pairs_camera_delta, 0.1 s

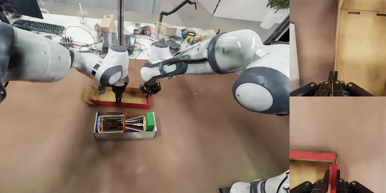R 24 -4 913, -14 67 73, 99 4 15, 15. L -151 35 830, -13 65 75, -8 -76 65, 4. Camera 717, 13 -63 -76

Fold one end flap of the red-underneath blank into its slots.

R: position x=-7 y=-11 z=+13 rotation rx=+2.2 ry=+1.5 rz=-0.2 grip=+1 | L: position x=-10 y=+10 z=+9 rotation rx=+1.4 ry=-1.3 rz=-1.3 grip=-4
